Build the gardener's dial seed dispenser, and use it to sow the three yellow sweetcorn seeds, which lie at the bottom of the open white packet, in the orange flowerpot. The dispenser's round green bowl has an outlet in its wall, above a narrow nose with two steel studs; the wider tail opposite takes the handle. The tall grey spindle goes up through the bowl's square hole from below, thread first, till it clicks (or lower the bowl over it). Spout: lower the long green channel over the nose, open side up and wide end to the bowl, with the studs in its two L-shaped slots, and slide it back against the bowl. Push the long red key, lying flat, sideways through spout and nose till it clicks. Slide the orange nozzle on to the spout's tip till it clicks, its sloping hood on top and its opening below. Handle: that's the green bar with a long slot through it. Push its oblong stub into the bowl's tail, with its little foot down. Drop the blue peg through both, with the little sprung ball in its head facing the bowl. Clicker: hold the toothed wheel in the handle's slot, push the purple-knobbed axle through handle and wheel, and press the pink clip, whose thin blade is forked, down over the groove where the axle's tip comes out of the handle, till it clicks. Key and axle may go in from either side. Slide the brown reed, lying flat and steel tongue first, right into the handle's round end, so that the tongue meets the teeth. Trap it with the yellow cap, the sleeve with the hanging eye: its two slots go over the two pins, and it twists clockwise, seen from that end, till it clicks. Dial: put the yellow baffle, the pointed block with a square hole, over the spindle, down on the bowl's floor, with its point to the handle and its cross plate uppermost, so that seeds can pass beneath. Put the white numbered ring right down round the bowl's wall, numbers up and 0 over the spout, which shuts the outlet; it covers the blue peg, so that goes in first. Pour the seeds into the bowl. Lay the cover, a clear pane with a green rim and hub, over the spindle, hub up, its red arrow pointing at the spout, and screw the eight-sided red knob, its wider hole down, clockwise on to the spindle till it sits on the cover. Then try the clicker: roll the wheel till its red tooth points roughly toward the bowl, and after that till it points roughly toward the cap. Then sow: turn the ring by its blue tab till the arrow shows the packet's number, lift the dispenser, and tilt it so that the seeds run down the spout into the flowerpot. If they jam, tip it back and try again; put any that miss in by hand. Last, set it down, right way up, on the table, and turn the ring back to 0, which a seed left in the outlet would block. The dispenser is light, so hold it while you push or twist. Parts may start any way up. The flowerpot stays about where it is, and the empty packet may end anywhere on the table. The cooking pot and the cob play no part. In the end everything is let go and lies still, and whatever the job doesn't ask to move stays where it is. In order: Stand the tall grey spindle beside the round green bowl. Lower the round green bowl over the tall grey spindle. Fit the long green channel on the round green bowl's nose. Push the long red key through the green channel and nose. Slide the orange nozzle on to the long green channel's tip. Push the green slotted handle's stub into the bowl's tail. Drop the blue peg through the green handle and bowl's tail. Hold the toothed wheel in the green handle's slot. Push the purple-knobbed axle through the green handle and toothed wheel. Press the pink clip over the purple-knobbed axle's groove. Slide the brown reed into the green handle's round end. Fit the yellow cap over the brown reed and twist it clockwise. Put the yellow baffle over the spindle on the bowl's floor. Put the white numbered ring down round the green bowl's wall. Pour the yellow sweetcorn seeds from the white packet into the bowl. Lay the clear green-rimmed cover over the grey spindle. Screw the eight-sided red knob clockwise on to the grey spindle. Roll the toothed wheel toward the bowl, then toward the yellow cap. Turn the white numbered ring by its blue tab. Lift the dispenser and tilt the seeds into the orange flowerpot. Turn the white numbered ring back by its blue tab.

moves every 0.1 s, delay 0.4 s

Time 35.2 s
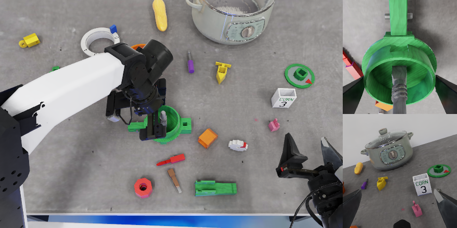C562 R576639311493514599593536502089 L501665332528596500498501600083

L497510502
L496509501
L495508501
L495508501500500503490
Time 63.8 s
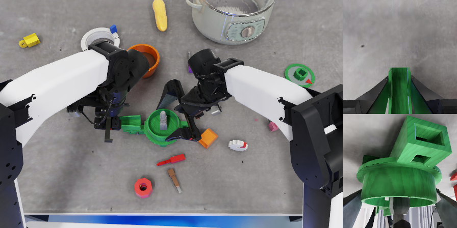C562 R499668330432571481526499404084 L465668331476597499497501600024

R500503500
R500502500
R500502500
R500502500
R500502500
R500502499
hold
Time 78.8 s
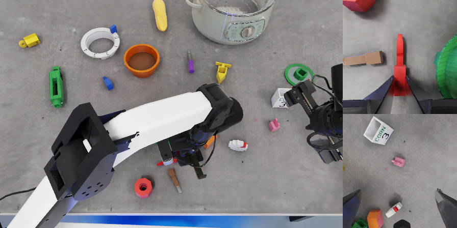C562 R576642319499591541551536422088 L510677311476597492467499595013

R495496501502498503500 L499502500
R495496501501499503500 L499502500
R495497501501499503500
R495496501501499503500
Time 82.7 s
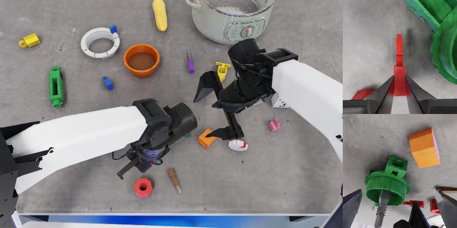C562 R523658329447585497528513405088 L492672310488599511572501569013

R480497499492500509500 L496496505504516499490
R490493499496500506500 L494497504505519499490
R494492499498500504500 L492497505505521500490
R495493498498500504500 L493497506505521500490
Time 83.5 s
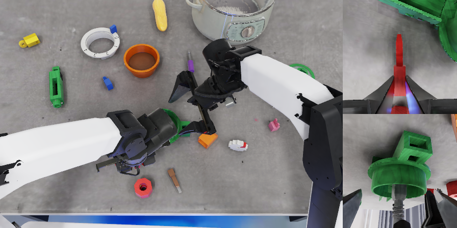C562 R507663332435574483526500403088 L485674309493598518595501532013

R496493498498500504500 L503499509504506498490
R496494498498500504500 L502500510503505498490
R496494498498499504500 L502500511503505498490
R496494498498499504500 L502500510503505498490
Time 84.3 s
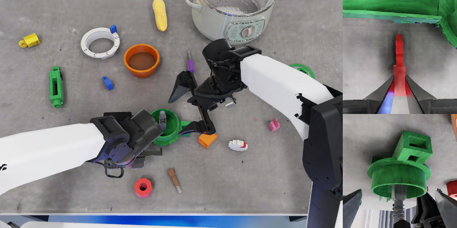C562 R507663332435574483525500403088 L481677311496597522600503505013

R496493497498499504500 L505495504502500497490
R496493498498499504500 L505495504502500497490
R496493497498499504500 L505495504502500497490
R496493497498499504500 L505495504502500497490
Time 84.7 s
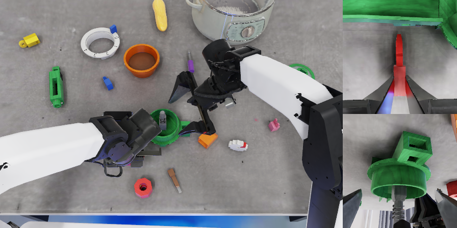C562 R507663332435574483525500403088 L480677312496597523600503503013

R496494497498499504500 L505495504502500497490
R496494497498499504500 L504496503
R496494497498499504500 L503498502
R496494497498499504500 L503498501
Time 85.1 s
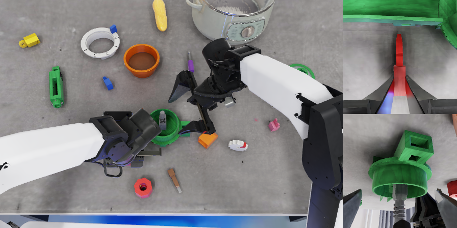C562 R507663333435574483525500403088 L481677312497597523600503503013

R496494497498499504500 L502499501
R497495497498500503500 L502499501
R499497498 L502499501
L502499500
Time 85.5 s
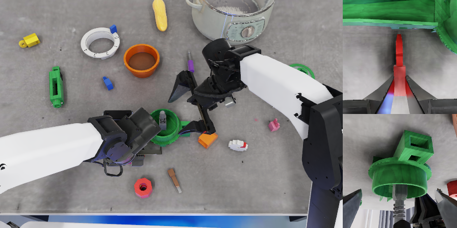C562 R507663332435574483526500403088 L481676312498597524600501503013

L502499500
L502499500
L502499500
L502499500
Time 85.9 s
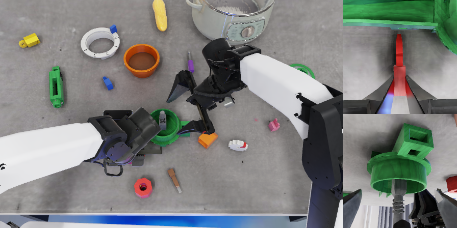C562 R506662332433572481526499403088 L481676312498597524600501503013

L502499500
hold
hold
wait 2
R494507499
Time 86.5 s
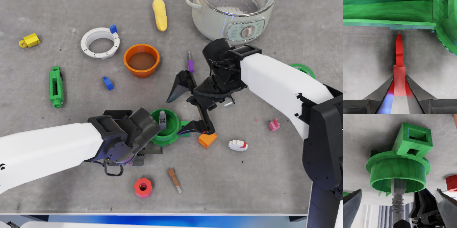C562 R506661332432571481526499403088 L482676312499597524600501503013

R489512498
R488513497
R489512498
R492511499
R493510499
R494508500
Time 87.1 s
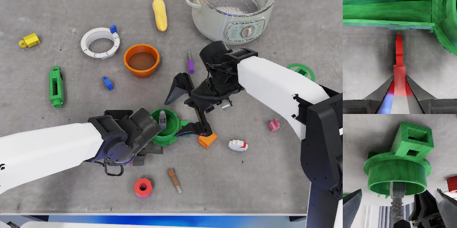C562 R505663331432571481526498403088 L482676312499597524600501502013

R494508500
R495509499
R494509499
R495508499
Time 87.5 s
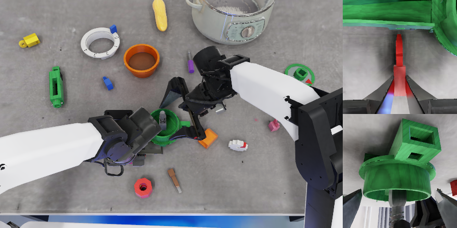C562 R501666330432571481526499403088 L482676312499597524600501502013

R497506500501500498460
R499504500501500498460
R500504500500500498460
R500504500500500499460
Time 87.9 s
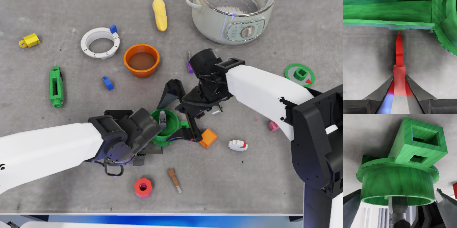C562 R500668330432571481526498403088 L482676312499597524600501502013

R500504501500500499460
R500504501
R500504500
R500504501
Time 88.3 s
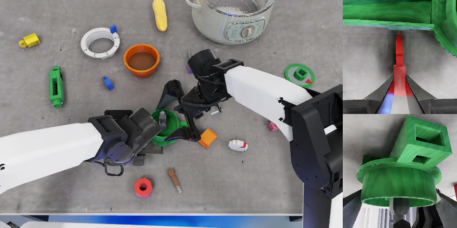C562 R499668330432571481526499403084 L482676312499597524600501502013

R500504501
R500504500
R499504501
R500504500
R500504500
R500504500
R500504500
R500504500
R500504500
R500504500
R500502500 L500500501
R500500500500500500490 L501500502499501500490
L501500505
L499500506
L498500507
L498501507
L498501510
L498501512
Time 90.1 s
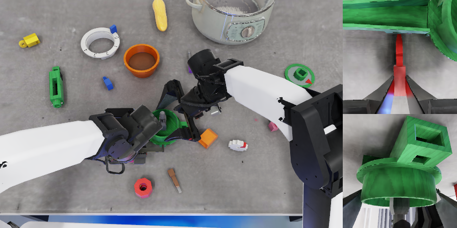C562 R499668330432571481526499403084 L483676313500597524600500502013

L499500513
L499500513
L499501514501501499490
L500501514502500499490
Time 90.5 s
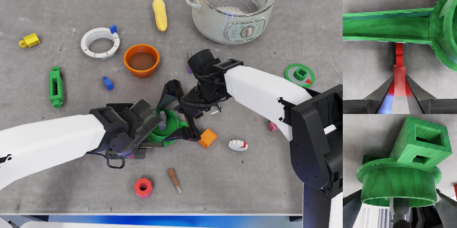C562 R499668330432571481526499403084 L482676317499597524600500503013

L500501514503500500490
L500501513
L500500511
L500500509
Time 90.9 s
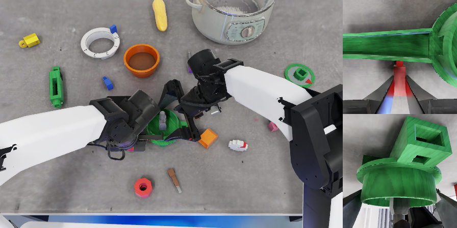C562 R499668330432571481526499403084 L482676321500597524600500503013

L500500507
L500500507
L500500507
L500500503
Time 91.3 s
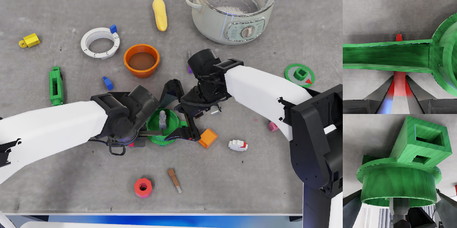C562 R499668330432571482525499403084 L482676324499597525600500502013

L500500500501500500490
L500500498500500500490
L500501495499500500490
L500501495
L500501497
L500501497
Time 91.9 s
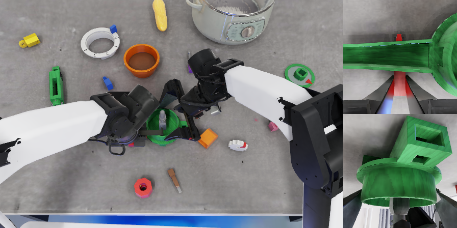C562 R499668330432571482525499403084 L482676324499597525600500502013

L500501497
L500501497
L500501497
L500501497
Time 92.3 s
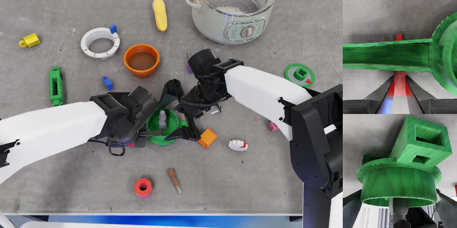C562 R499668330432571481526499403084 L482676324499597525600500502013

L500501498
L500501498
L500501498
L500501498
L501501498
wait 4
L500500500499500500514
L500500500499500500509
L500500500500500500507
L499499503
L498499504
L498499505
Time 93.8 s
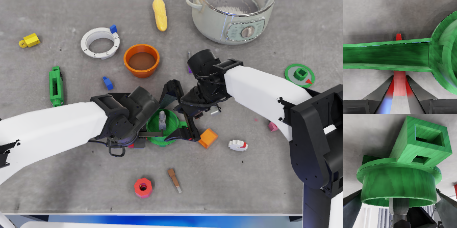C562 R499668330432571481526499403084 L482676323499597523600500502018

R500500500500500500514 L498499505
R500500500500500500506 L498499504
R500500500500500500505 L497499505
L497499505
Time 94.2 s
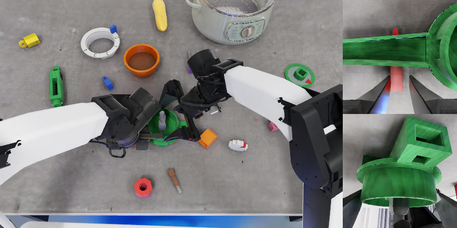C562 R499668330432571481526499403084 L483676322500598522600500501022

L498499505
L497499504
R510488503 L497499504
R521478506 L498499505
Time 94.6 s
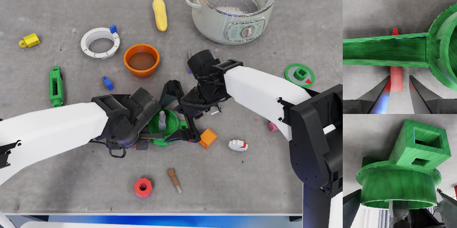C562 R499669330432571481526499403088 L483676322500598522600500501022

R519480506 L498499505
R522484502505500498500 L498488502
R528485497507499495500 L498476499
R530484499508500494500 L498473499
R533488499510500492500 L501471500501501502500
R535491495512499490500 L504467501500504503500
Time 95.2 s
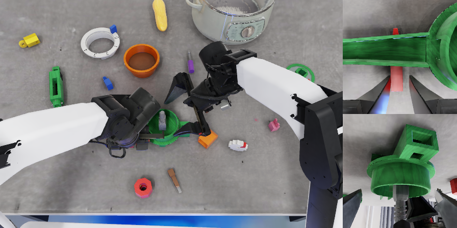C562 R505663332432571482525499403088 L483676322500598522600500501022

R532491496511499491500 L505468501500504503500
R533491496512499491500 L512474502498508504500
R536492495512499489500 L520478503497512504500
R532491497511499490500 L520483503497512503500
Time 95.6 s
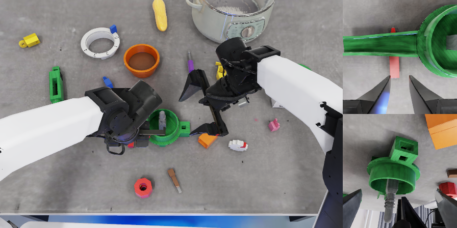C562 R516658330438578490525508404088 L484666320501598522600499500022

R532491497511499490500 L522490502497512504507
R536492495512499489500 L527495503496514504507
R533492496511499490500 L525498503497512503500
R533491497511499489500 L524499504497512503506
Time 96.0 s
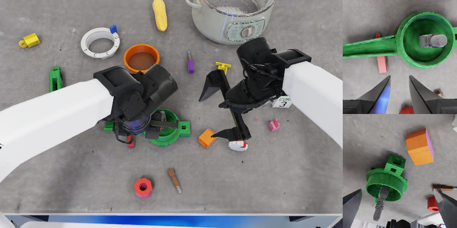C562 R528654328448585501528518406088 L492656321501598519599501489022

R536491496511499488500 L528499505497514503505
R532491497510499489500 L525500504497513502500
R532491496510498489500 L525500504497513502505
R536490496511498488500 L528500506497514502505
